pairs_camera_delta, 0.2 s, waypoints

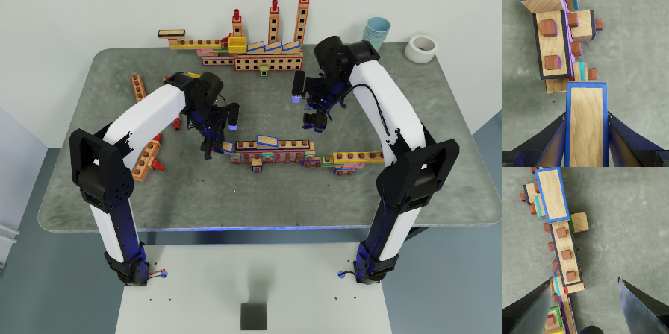R 151 -133 787, -26 34 91, 19 -90 39, 53. L -84 -60 837, 27 47 84, -8 88 -47, 31. Camera 823, -1 -48 -88

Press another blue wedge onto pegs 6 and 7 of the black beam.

R: grip=+1 | L: position x=+22 y=-16 z=-2 rotation rx=-0.5 ry=-1.1 rz=-2.2 grip=-31
